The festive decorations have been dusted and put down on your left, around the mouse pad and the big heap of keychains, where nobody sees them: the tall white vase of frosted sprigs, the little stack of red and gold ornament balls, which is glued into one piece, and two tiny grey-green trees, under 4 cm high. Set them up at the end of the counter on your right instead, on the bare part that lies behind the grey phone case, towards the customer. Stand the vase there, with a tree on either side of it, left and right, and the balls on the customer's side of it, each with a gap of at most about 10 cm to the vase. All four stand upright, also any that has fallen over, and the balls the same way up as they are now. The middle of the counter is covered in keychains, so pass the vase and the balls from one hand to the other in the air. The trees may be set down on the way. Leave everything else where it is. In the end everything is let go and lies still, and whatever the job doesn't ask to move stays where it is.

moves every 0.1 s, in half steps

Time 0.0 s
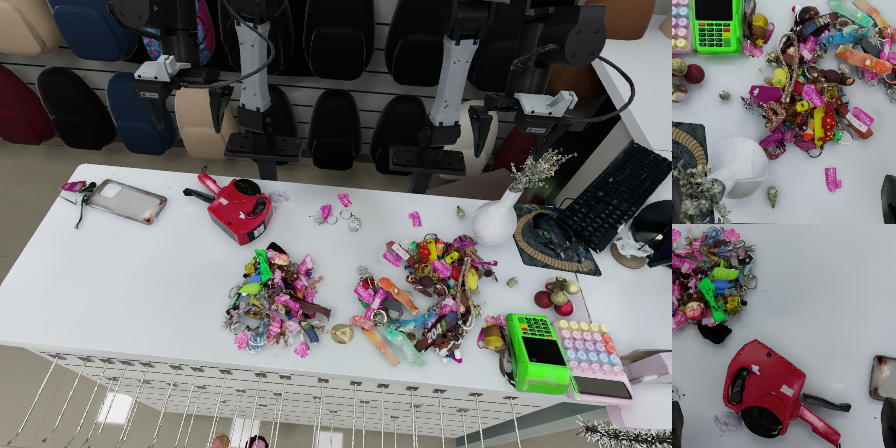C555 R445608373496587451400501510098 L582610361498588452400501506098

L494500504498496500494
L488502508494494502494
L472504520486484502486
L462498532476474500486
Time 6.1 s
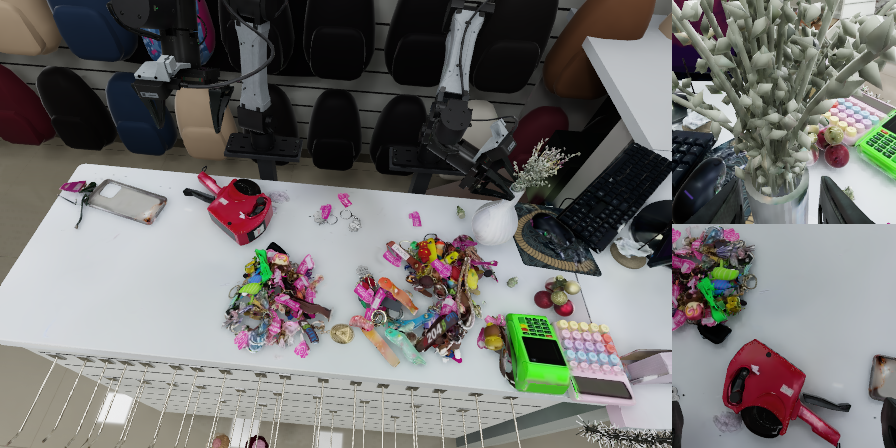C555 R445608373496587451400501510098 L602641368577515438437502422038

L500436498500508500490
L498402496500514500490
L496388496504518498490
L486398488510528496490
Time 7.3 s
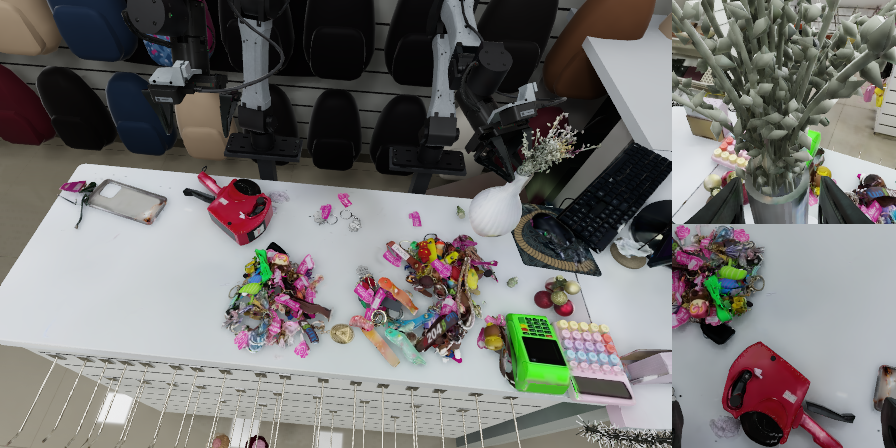C555 R449612373499584447400499502098 L588617354530521407405502470038

R576508463456450495495 L385450439490588500490
R581504455450444493495 L379448450486588500490
R583500449448442489500 L379440460482588502490
R587498447446440487500 L376440470480588502490
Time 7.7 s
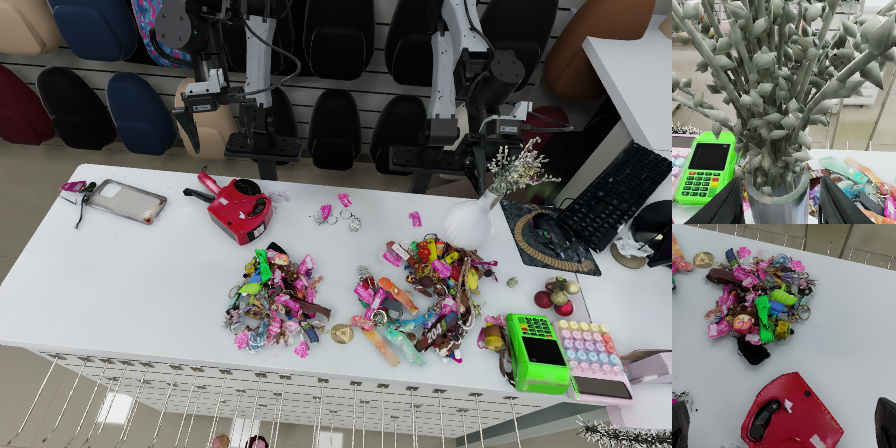C555 R459618371514575435402501480092 L576618347497525403400499503038

R589494447446438483500 L376444478480588502490
R593490451446438479494 L372448488480588502490
R593486455444438477494 L372450496480586502490
R595484459446438473495 L370454506480586502490
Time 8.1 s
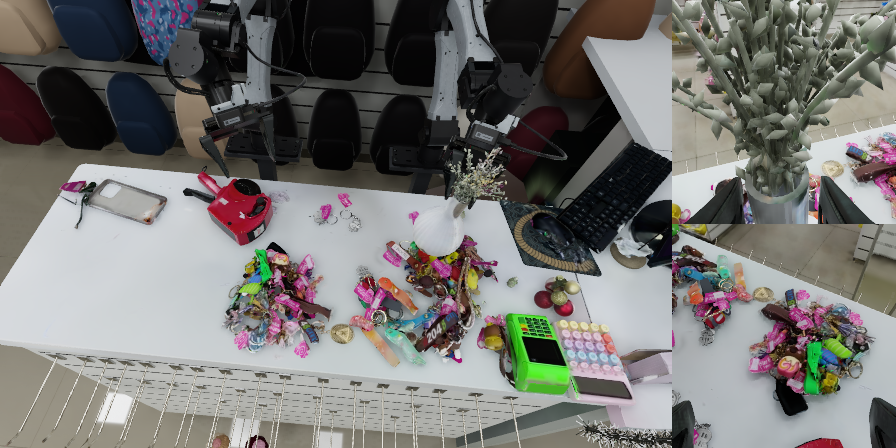C555 R472624364542556429413505452087 L558619343456524413410494544038

R596482463446438471500 L370456512480586502490
R596478465448436469500 L366462518480588502490
R596480465452436467500 L370466522480588502490
R594478467456436465495 L378468526480582504490
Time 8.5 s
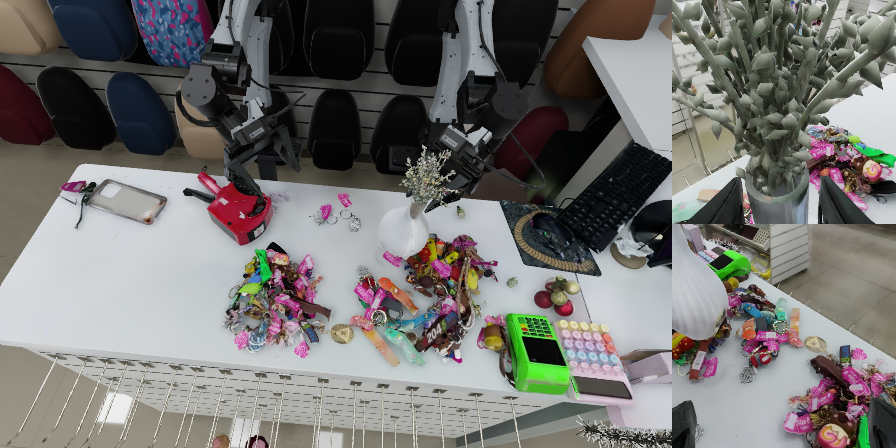C555 R485628359569535436430506428084 L540619343426522436433493574038

R592474471460438463495 L386470527482578504490
R590466475464438462500 L404470527482568504490
R588460477468438462500 L420470525484560504490
R578456483472444466500 L442472523486546504490
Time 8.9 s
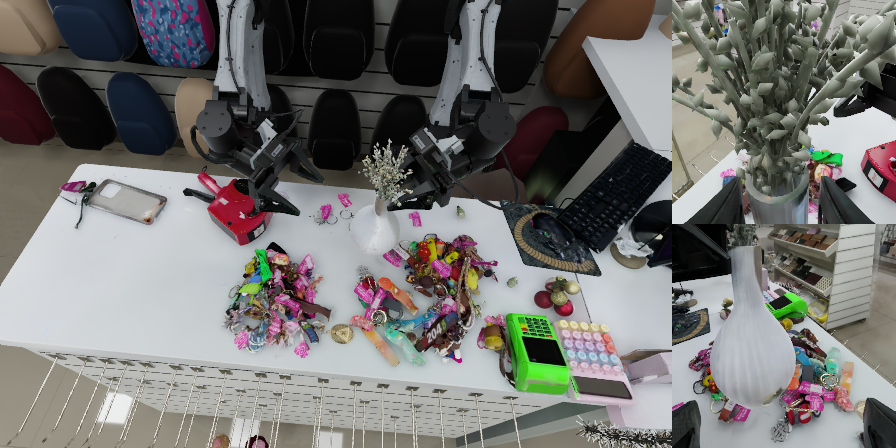C555 R499629353589514456454508411081 L527619344411519459458495590038

R568456487476448470500 L458476521488536504490
R548450491478460476500 L472480518492524504490
R532450494480470482500 L480482514494518502490
R516458500484482490500 L484482512496514502490
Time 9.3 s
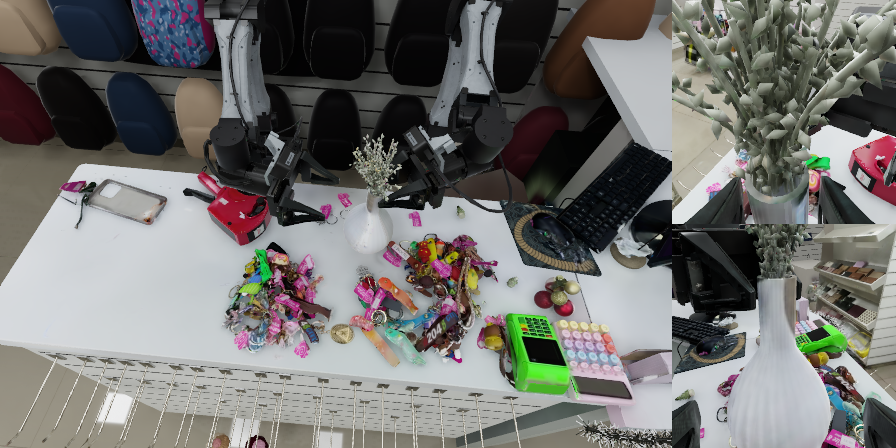C555 R507626351596500472472506404081 L525618345408517466465497594038

R508470502488488494500 L486484510496512502490
R504480498494492498500 L486486510498512502490
R502490496 L486488510498512502490
R500496492 L488488510498510502490
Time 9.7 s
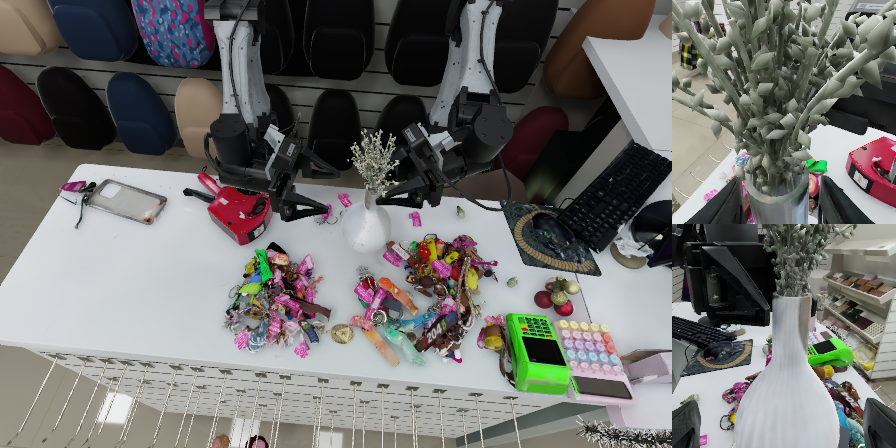C555 R507623352597498475475502403081 L524617346407517468467498594038

R500498492 L492494508500506502490
R500500492 L498498504
R500502494
hold
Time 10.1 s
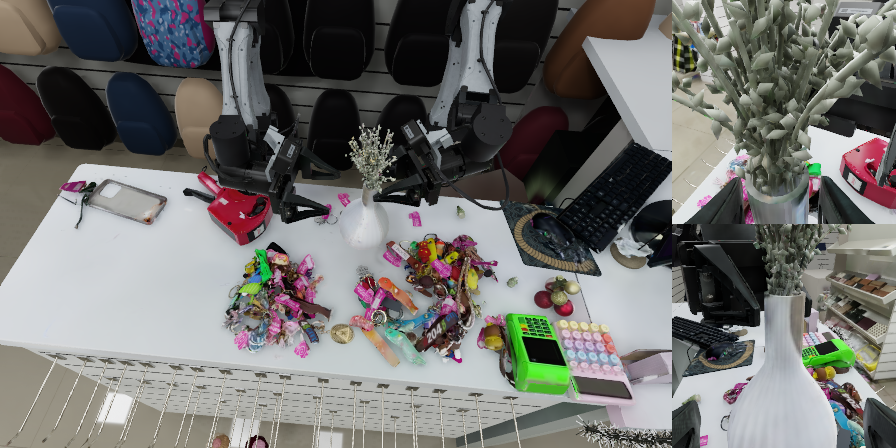C555 R507623351597498477477502403081 L523616347406516471470498595038

hold
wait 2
R510500498
R522502494
R546504489
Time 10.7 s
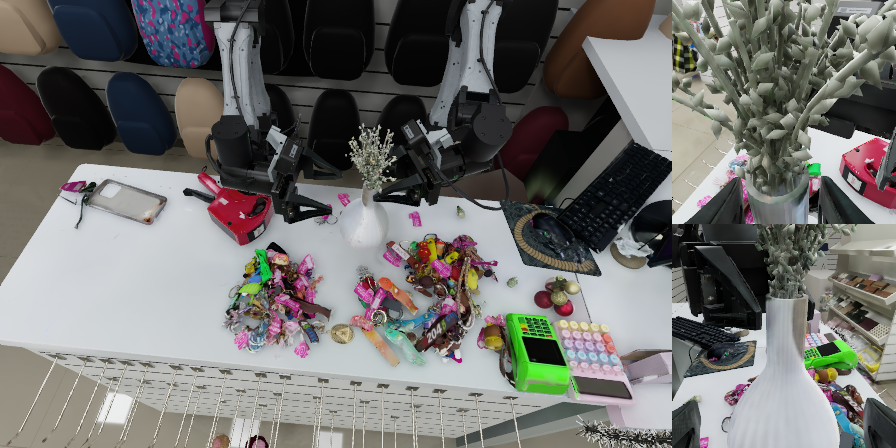C555 R509623351598497478478502402081 L523616347406516471470498595038

R562506483
R568506479
R564506475500508500500
R550506473500510500500
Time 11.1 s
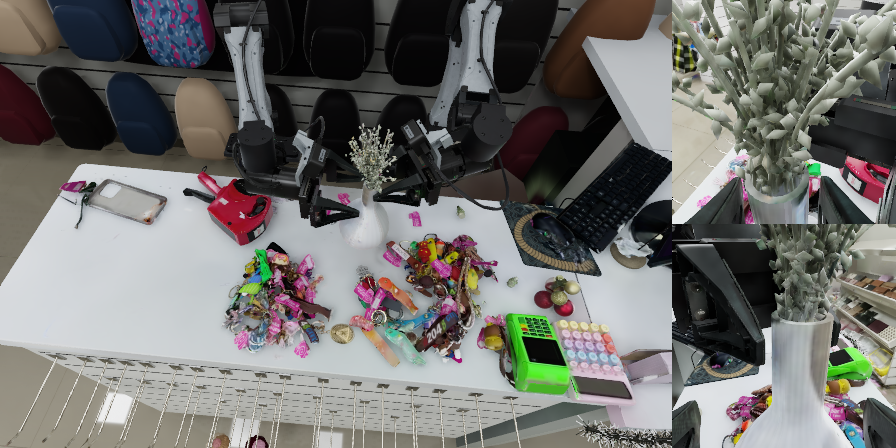C555 R521623350598497481481502402081 L523616347406516471470498595038

R538506476500510500500
R520506480500510502500
R508504486500508502500
R502504490500506502493
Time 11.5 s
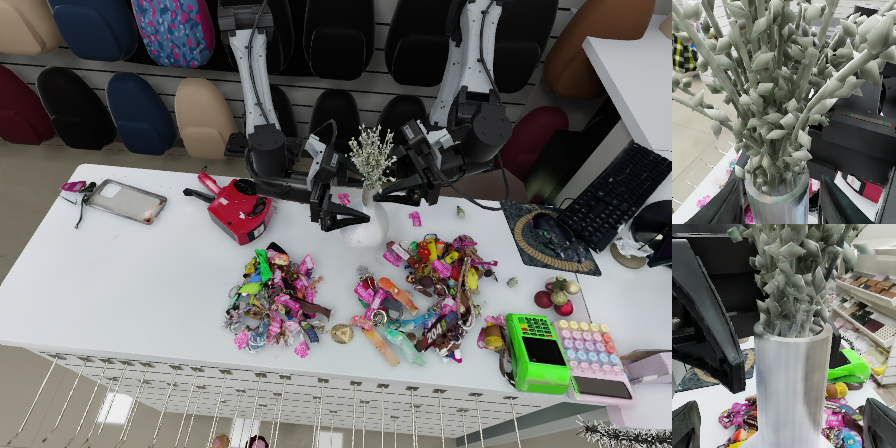C555 R524624348598497478478503402079 L523616347406516471470498595038

R502504492500506502493
R502502494500504500486
R502502494498504500486
R502502496498502500486
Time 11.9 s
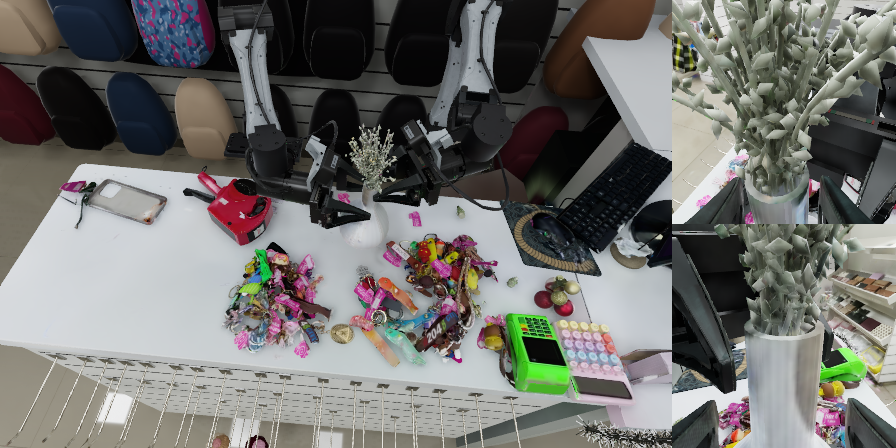C555 R524624347597498477477503403063 L523616347406516471470498595038

R502502498498502500486
R502502500498500500486
R502500500498500500493
R502500500498500500493 L500500500500500500531
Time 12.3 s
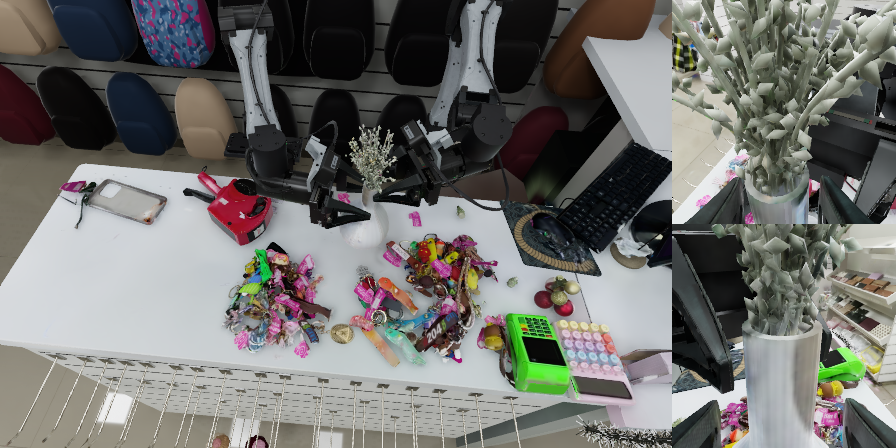C555 R524624347597498476477503403061 L523616347406516471470498595043

R502500500498500500493 L500500500500500500531
L510500504500500500520
R496490502 L520506508
R490486504 L544506517
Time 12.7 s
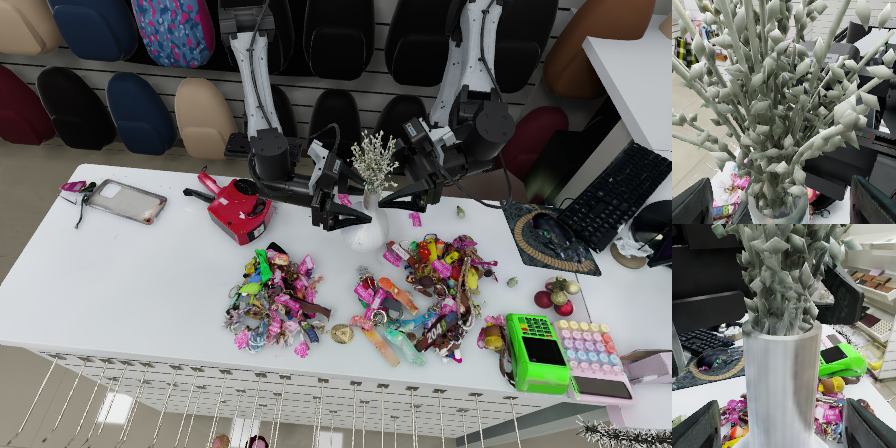C555 R525626347597499477477504403061 L524615346406515470469499595068

R486486504 L564502527
R474488508 L579506541506498490500
R464488514 L579512553508494484500
R434488513496510498490 L575534563518484468493
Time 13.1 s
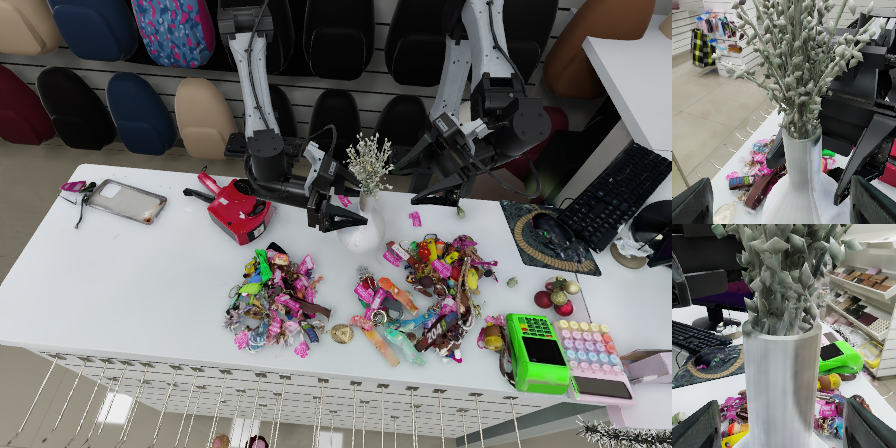C555 R522627346597499475475505403061 L537613347409519463463501593066

R412482515496520498490 L573562571527472454493
R382474510492542498490 L573588575541462443486
R362466500490560500490 L581604575549454435490
R348472490490572500490 L587612573559448435488
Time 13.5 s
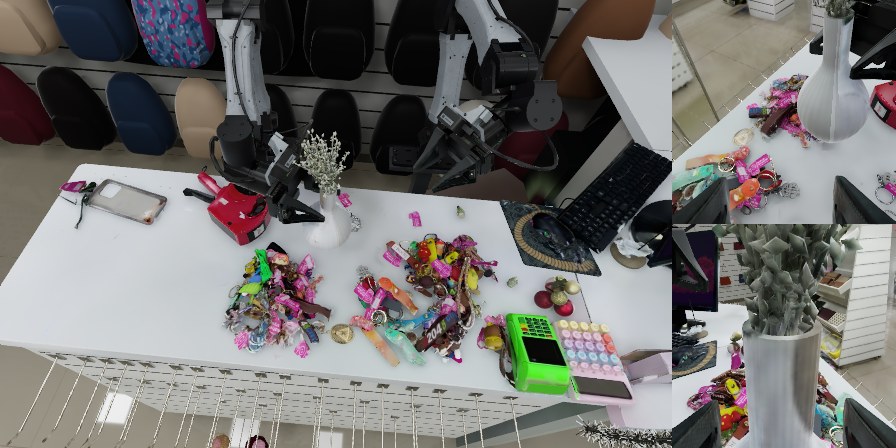C555 R503626347589499454454505412061 L548620356425545451446502584050

R342480482492580500490 L593614573563444435493
R340492476496584500490 L599612575567440439492
R338498476500586500490 L601610577569436443495
R334494480498584500490 L603606579571432451495
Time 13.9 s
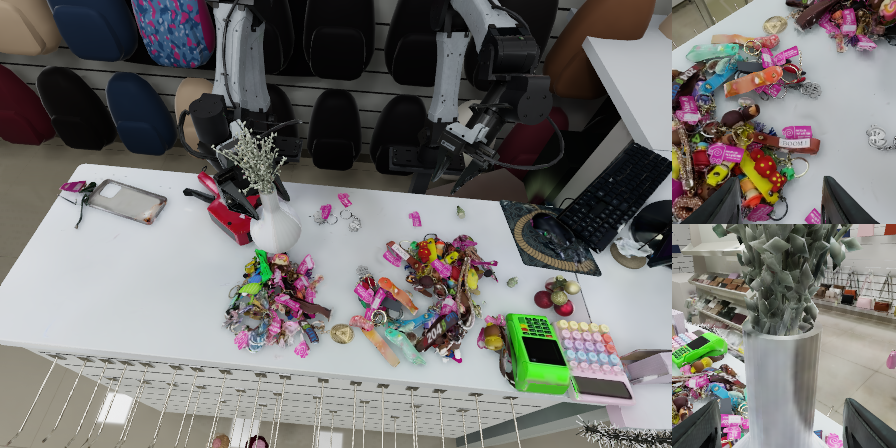C555 R479625343561499421421503439061 L562633363458576451425501566040

R330490484498584500490 L603602581573430455500
R328490494498582500490 L601602587574428463500
R328490502498580500490 L601604589576426469500
R326488514496576502490 L597606593578424475500
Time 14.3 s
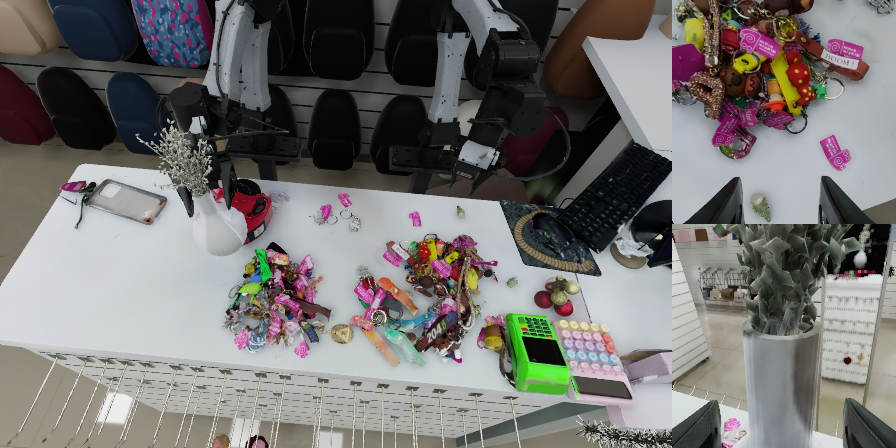C555 R452625341523501403403503477061 L576644371487593466407500537038

R324486520496572502490 L597610597582424481500
R326484526496570502490 L577612591572436489500
R328480528496568502490 L559612583562448493500
R330474526494568504490 L531612570544468495500
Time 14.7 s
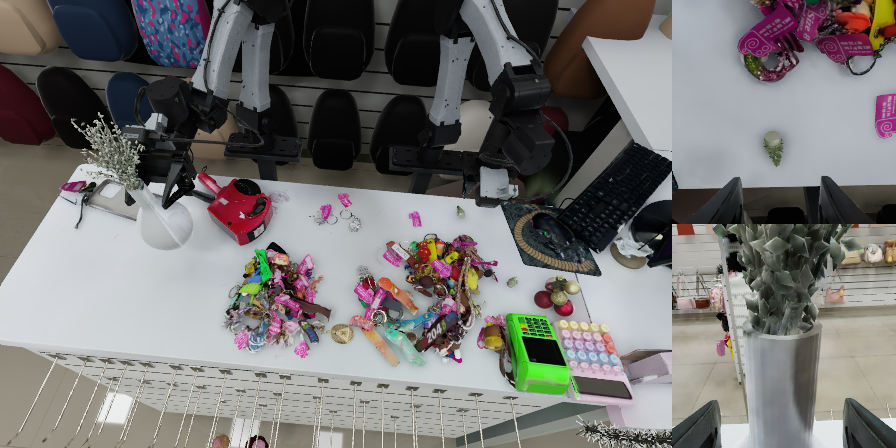C555 R425626345486503401401503514061 L587659379498600492400499507038

R326468522492568506490 L515608552528482498500
R324464522492568506490 L506586538518490498500
R324460526490570508490 L504566528512494498500
R344468526490562508490 L504540524510496498500
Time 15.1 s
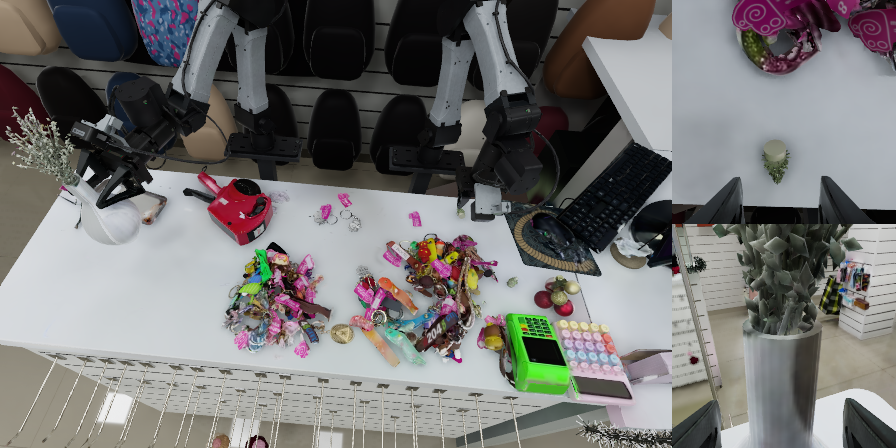C555 R398627347453506412412501547061 L588670380499600496400499502038

R364480524490556508490 L502528528512496500500
R408508519488538510490 L500522534514498500500
R440526515486526512490 L498522538516498500500
R470534512484514514490 L497522542518498502500
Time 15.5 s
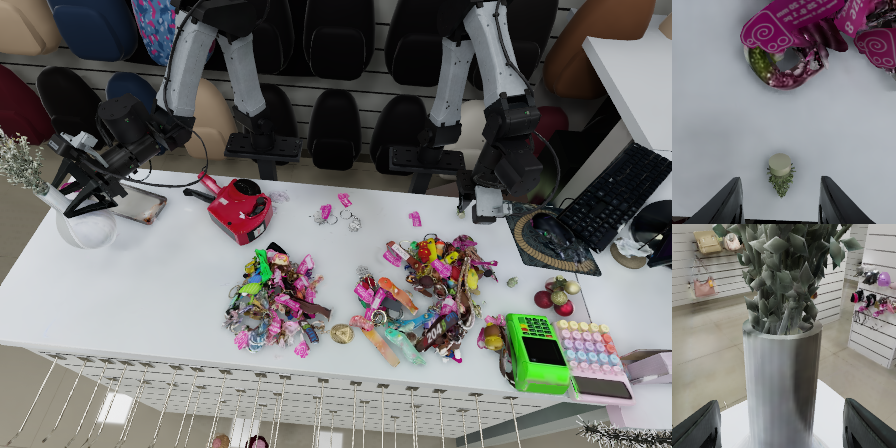C555 R385635349437509423422500563061 L589670379500600494400500502038

R488540512484506514490 L497522544518498502500
R494528512482504514490 L496518538516498502500
R496510510482502514490 L496510530512498502500
R496490508480502516490 L498504518508498500500
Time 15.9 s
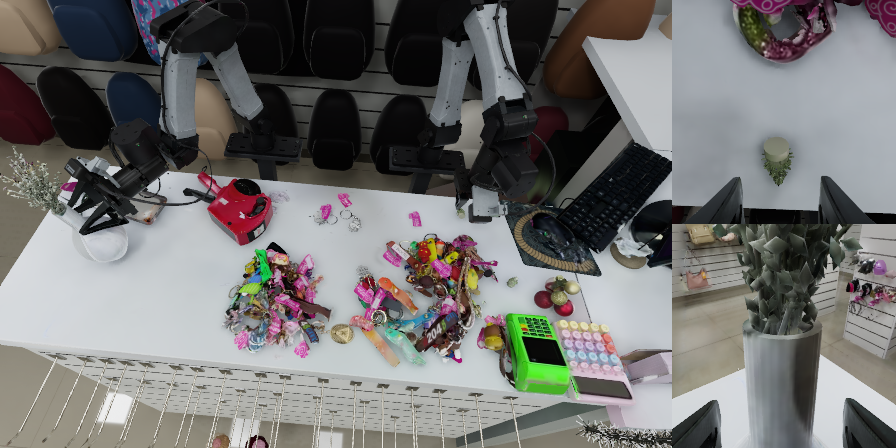C555 R384650349435510424424499565061 L589673383500600500400500501038

R496482508480502516490 L498502510
R496488510482502512490 L498500504
R498492510486502510490
R500492512490500508490
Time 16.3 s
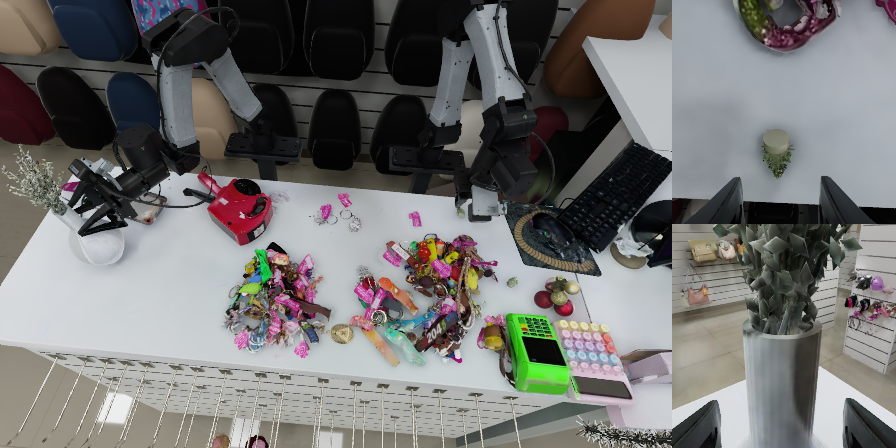C555 R383650349435503424424499565061 L589673384500600502400500500038

R500492512492500504490
R500492512494500504490
R500492510494500504490
R500492510494500504490
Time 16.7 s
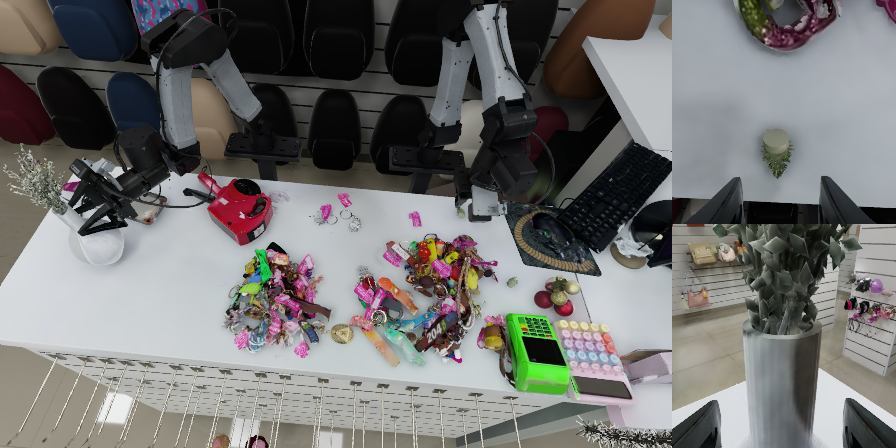C555 R383650349435502424424499565061 L589673384500600502400500500038

R500492510494500504490
R500492508
R502492504
R502492500
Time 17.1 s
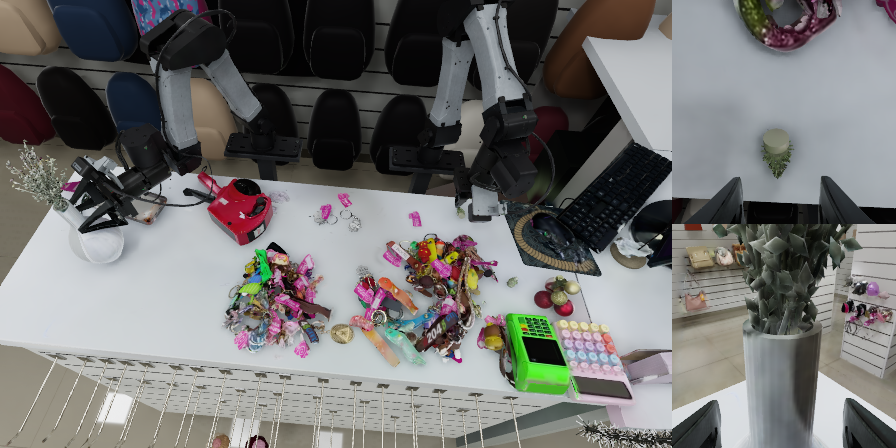C555 R383650351434501425425499566061 L589673384500600502400500500038

R502492498
R502494498
R502496498
hold
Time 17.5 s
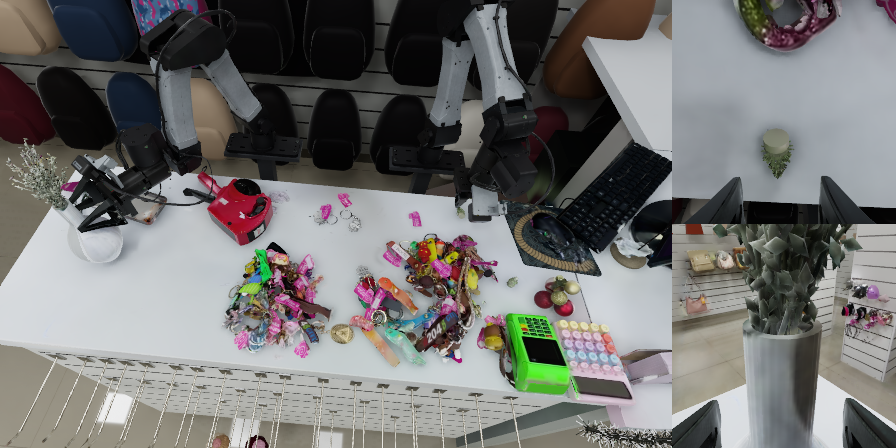C555 R383649351434499425425499566061 L589673384500600502400500500038

hold
hold
hold
R500500500500500498525 L502508502
R500500500500500498525 L504518506
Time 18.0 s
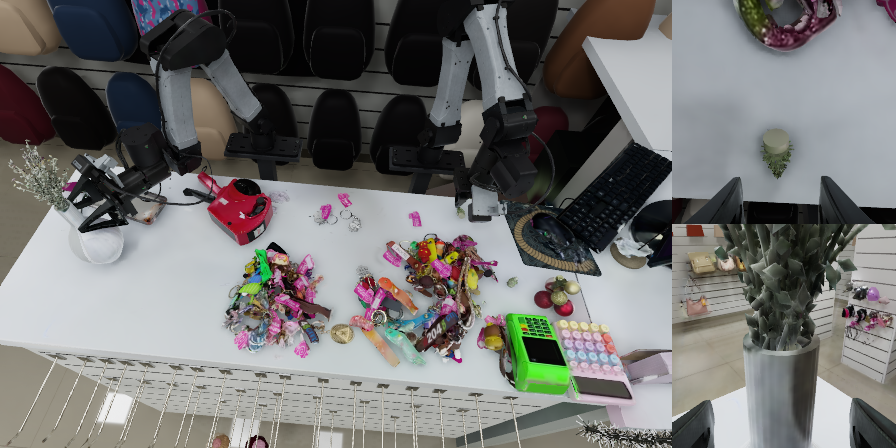C555 R383649351434498425425499566067 L589673384500600502400500500038

R500504500502500498517 L506536508
R500510500504500496500 L506548506
R506510510504500496500 L508544500
R514508518504500496500 L508534492494504500500
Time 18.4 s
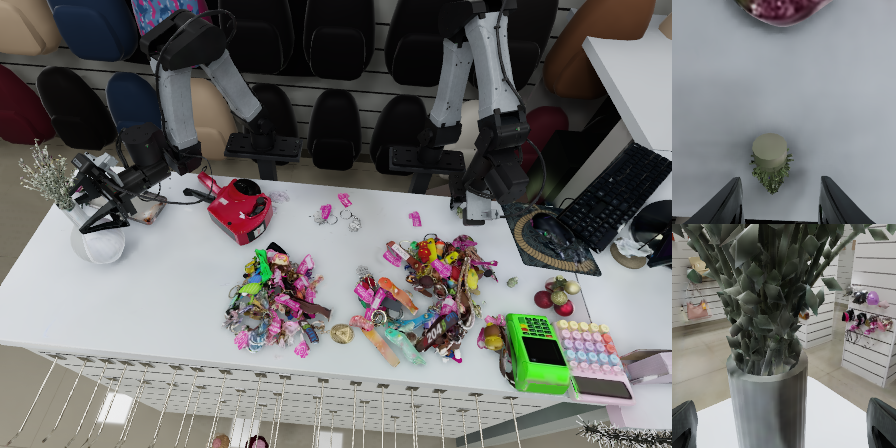C555 R383647351434497425425499566084 L588680388499600505400499499038

R535500542504500496500 L508520484492504498500
R551484559 L508516484492504498500
R561472569 L506510488494502500500
R561470571 L504506492
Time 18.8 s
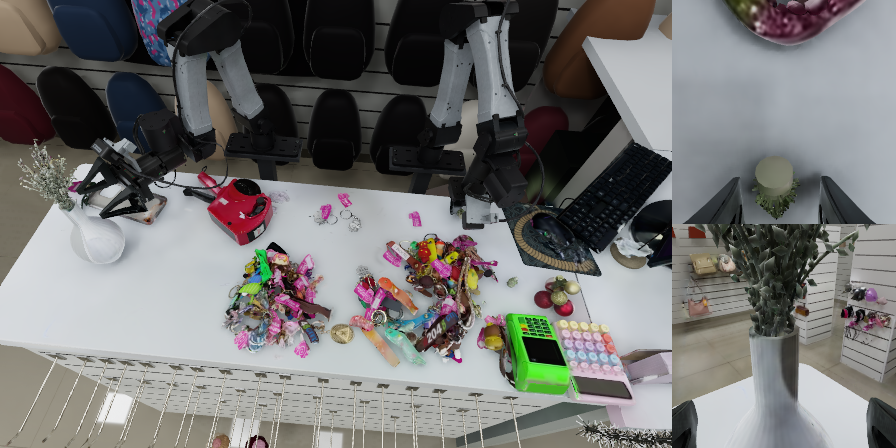C555 R391645360434497425425499566084 L589682386499600503400499499038

R547486555 L504504494496502500493
R535500540504500496500 L502504496498502500493
R516514520508500494500 L502504498498502500486
R508524510510500492500 L502502498498502500486
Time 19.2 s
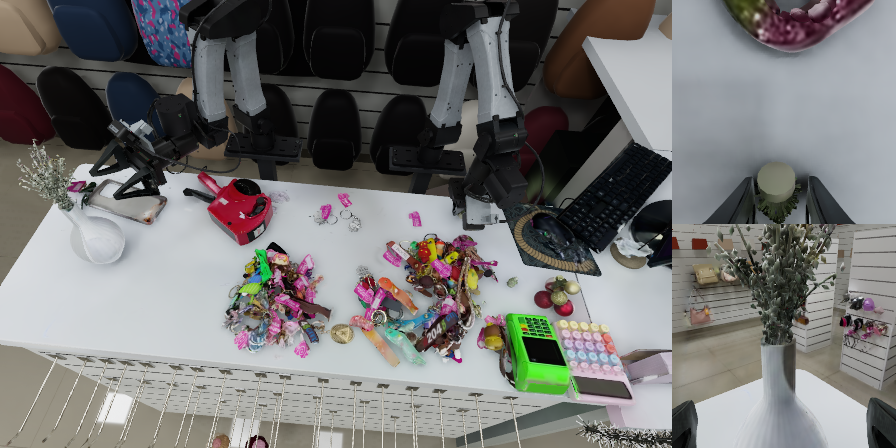C555 R396640366434494425425499566084 L589683386500600502400500499023

R502524504508500492500 L502502498498502500486
R502524504508500492500 L502500498498502500488
R502522504508500494500 L502500498500502500490
R502522504506500494500 L502500500500502500491
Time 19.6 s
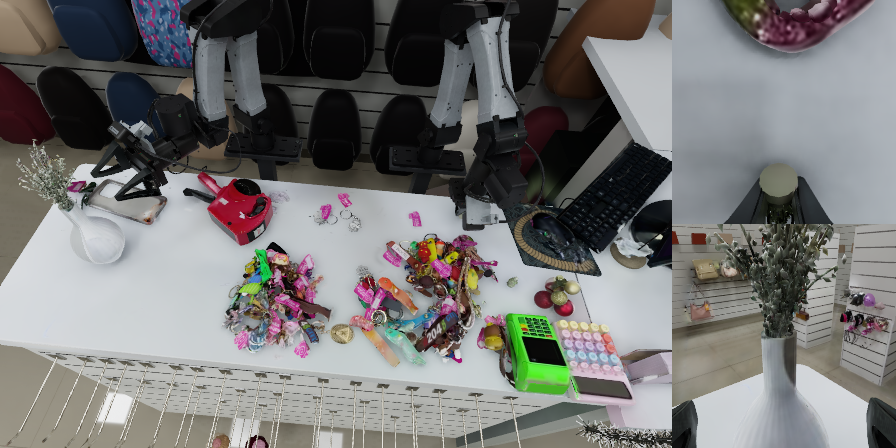C555 R397642366434497425424499566084 L589683386500600502400500500014

R502516504506500494500 L500500500500500500495
R500510502 L500500498500500500495
R500504502 L500500498500500500495
hold
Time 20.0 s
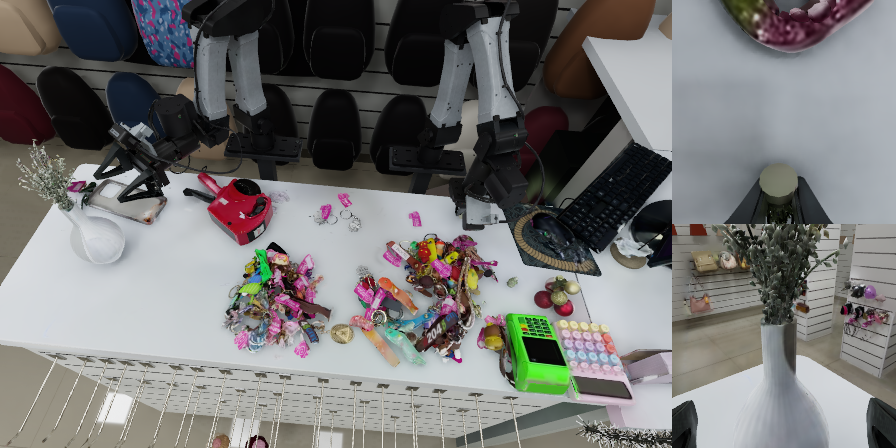C555 R397643367434500424424500566084 L589683386499600502400499501014

hold
hold
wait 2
R512496498502496498500 L500490500
R522496498506492496500 L500480500
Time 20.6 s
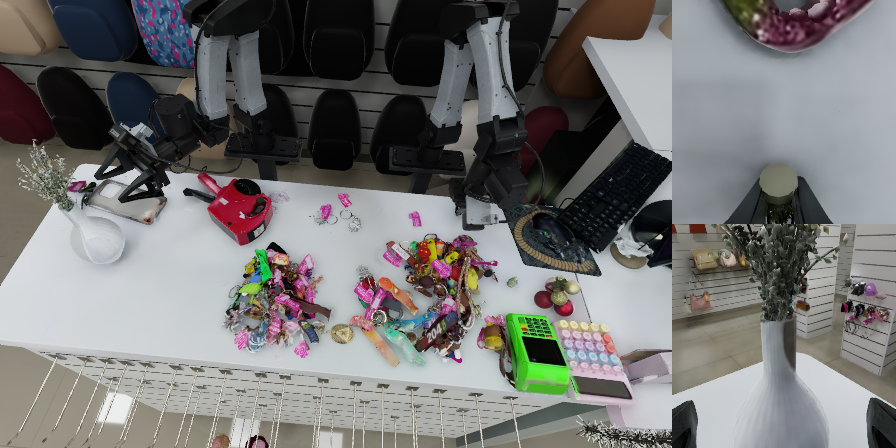C555 R397644367435501424424500565084 L589683386499600502400499501014

R554494493516478490493 L498452498
R578498491526466482493 L498424498
R610508485540452475486 L470414486498510500490
R628526478554442469486 L438420483498520500490
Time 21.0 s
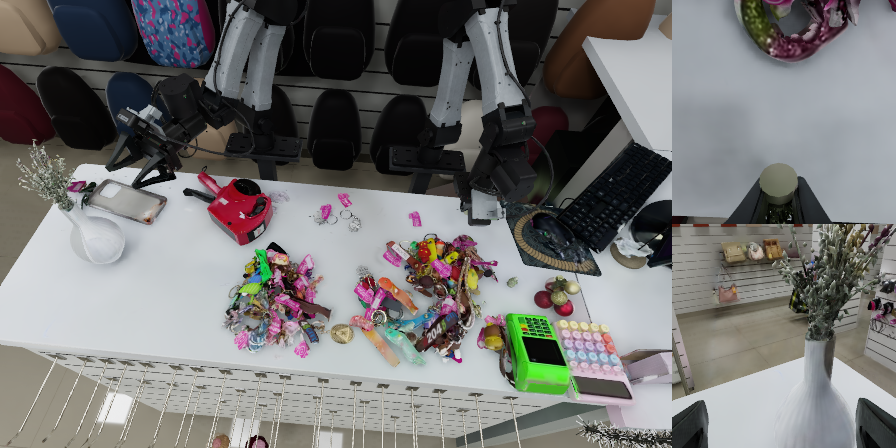C555 R409635367447506415415500553070 L588674383501600500400501504014

R630544474564438469486 L394448475504536500490
R628556478572434471486 L370470470506540500490
R624570484574434477486 L359484462504542500490
R624568490572432483486 L359492456504540500490
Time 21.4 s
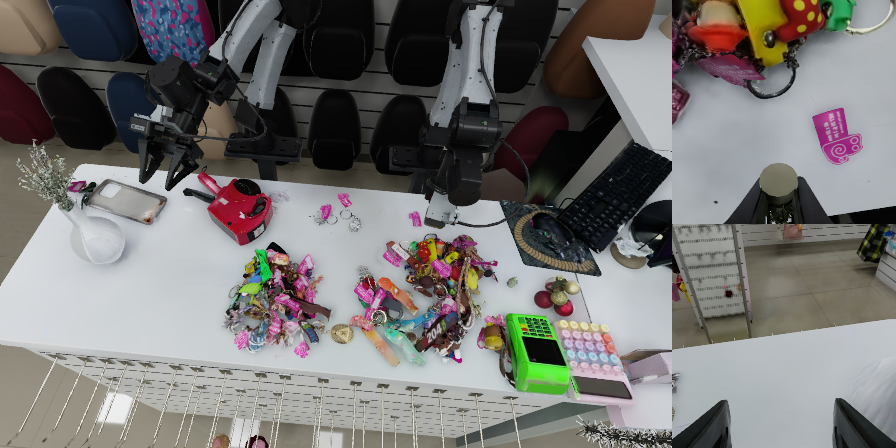C555 R426636363477534409403499524049 L567671376501600502406500533014

R620558494568428489487 L359492450500540500490
R614550497564428495492 L359490442498542500490
R606542499560426501500 L357490440498544502490
R606538501556426505500 L357490440498544502490
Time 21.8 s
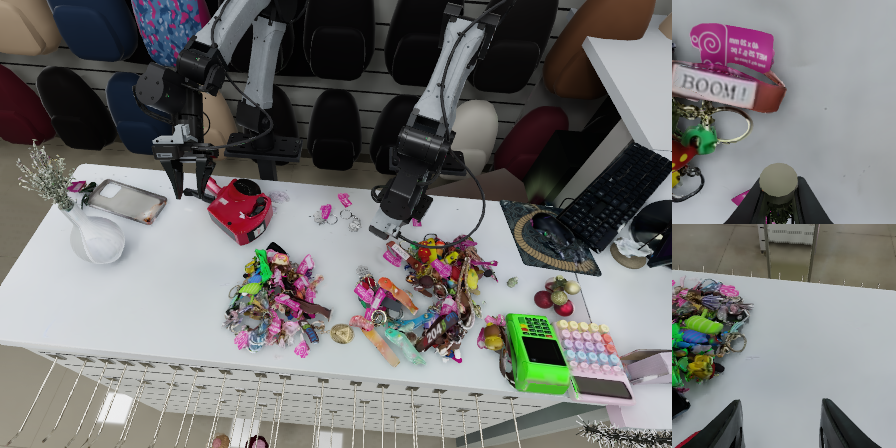C555 R441641360507560421400499490039 L543671367502600502418500557014

R602536505554426511500 L369496448498542502490
R600534507550426513500 L381504458500542500490
R590530509546430517500 L424526479502530498490
R578526511542436517500 L456544491504520498490
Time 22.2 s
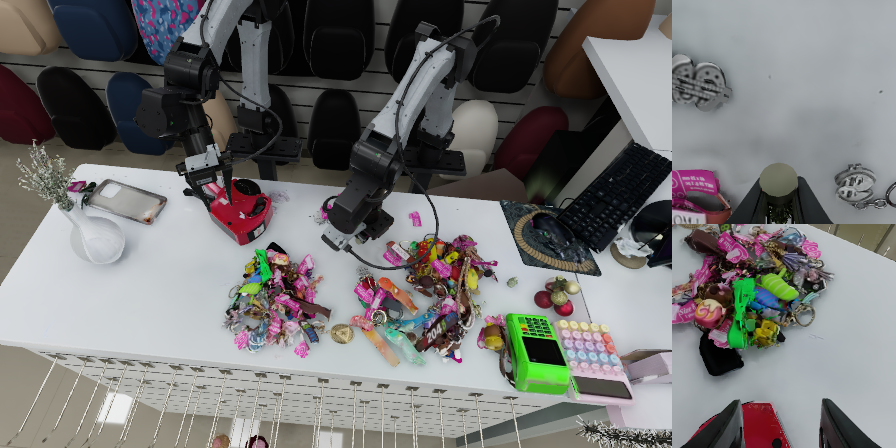C555 R455644357528577443410500456039 L525675359501600501431500572014

R556522515532452516500 L484546502502510498490
R538518518524464514500 L492542500500506500490
R518514518516478510500 L496534502
R510508512512486506500 L498528502
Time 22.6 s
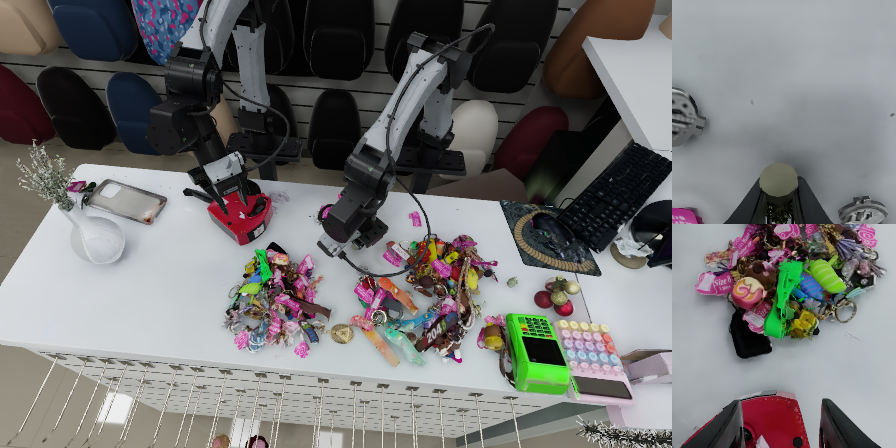C555 R461646358532584456418500442039 L524680359502600501432500574014

R504504506508492504500 L498518502
R504502502506494504500 L498510504
R506502500504494502500 L498504504
R506502500504494502500 L498504506
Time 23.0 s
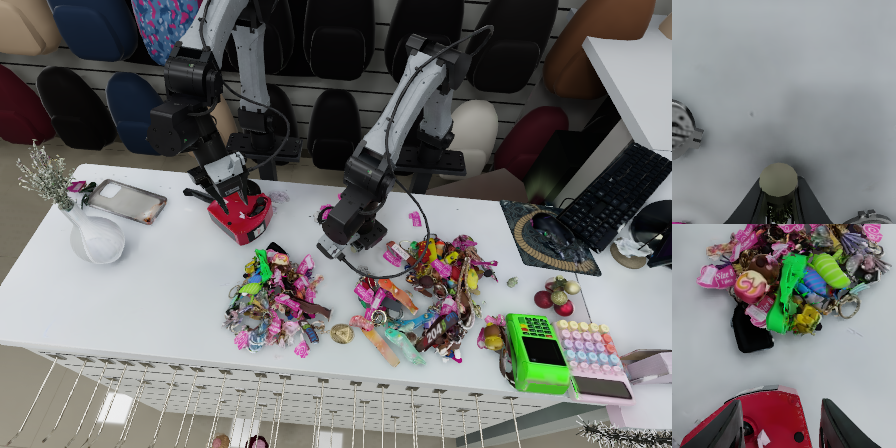C555 R461646359531585458419501441039 L523682358501600500433500574014

R504502500504494502500 L500504508
L500504506
L502504506
L502502504
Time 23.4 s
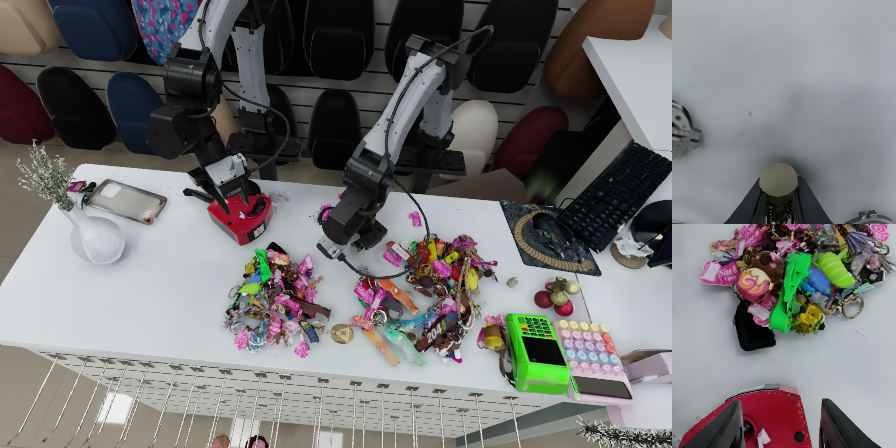C555 R461647359532586460421501439039 L524682359501600501433500574014

hold
hold
hold
L500498502500500500525
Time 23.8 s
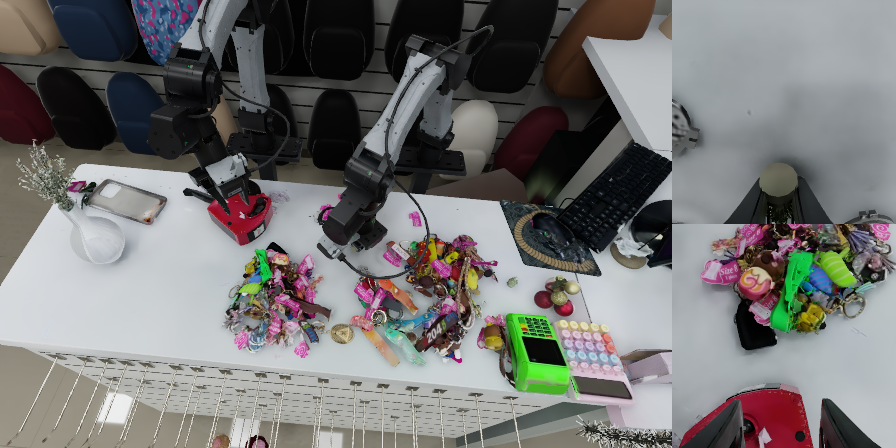C555 R461647359532586460421501439039 L524682359501600501433500574014

L500498502500500500525
L500486502500500500518
L500472502
L500440500
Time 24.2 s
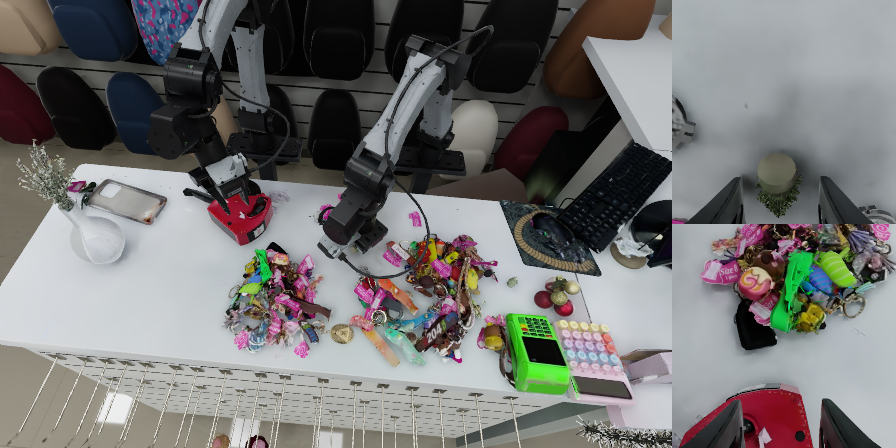C555 R461647359532586460421501439039 L524683360502600502433500574037

L498406496
L514384486494488506500
L538378486490476508500
R512502500502492502500 L588396483486452510500
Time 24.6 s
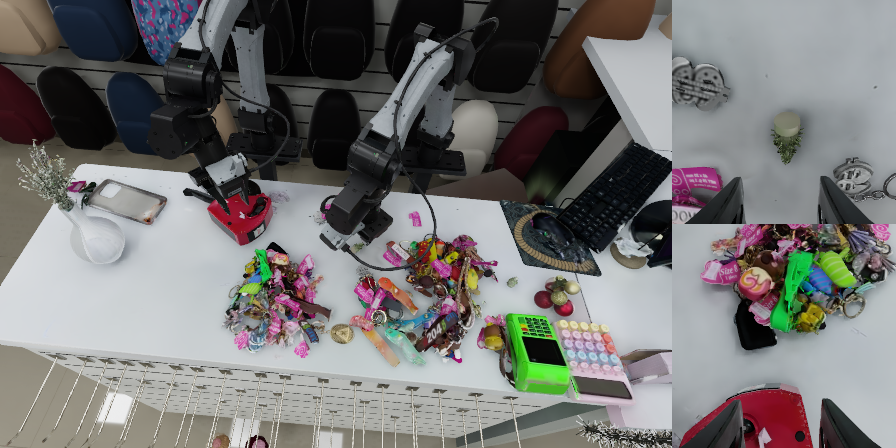C555 R461647359532586460421501439039 L527670358502600501430500571037

R524506500506484506500 L628416474482428512500
R552514501514462514500 L652436470480414512500
R570522507522446524500 L654450470478408512500
R584528513526432532500 L646458462472408510500
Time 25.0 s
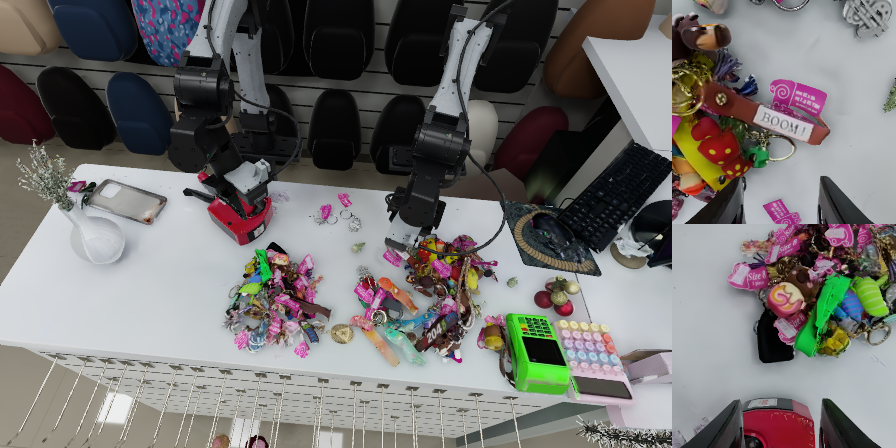C555 R471648357533590472435499424039 L551662355499600495407501536037

R586532521529426540500 L643462456468408508500
R584534525527424546500 L645468452464408504500
R580534529525422548500 L649472450464408500500
R574536529519422552500 L655476450464408494500
